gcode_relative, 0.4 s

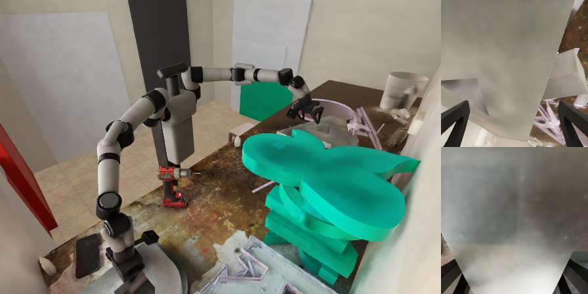R 354 -641 93, -8 -16 -98, 99 -14 -6, 70. L 627 247 332, 36 20 -91, -86 46 -24, 86. Camera 793 -752 804, -47 68 -56, 83 56 0

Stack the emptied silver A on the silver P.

T1 G91 G1 X0.0 Y0.0 Z0.0 A0.0 B0.0 C0.0 S28.9
T2 G91 G1 X3.1 Y1.2 Z-7.7 A-0.1 B0.2 C-0.5 S86.9
